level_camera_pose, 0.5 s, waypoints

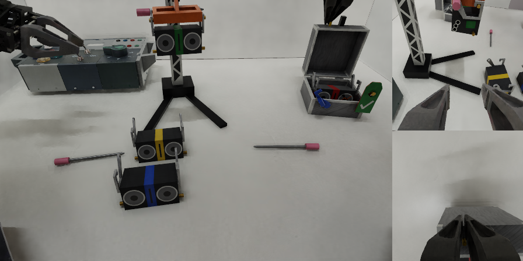R 324 141 628, 7 95 31, 98 0 -19, 0. L -228 137 442, 92 36 15, 15 1 -99, 35. Camera 315, -1 61 79, 100 2 0
R581535407507595531598500481000 L443534360592536515515501401035

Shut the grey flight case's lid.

R577540383506596529598499481000 L443534360592536515516501401036
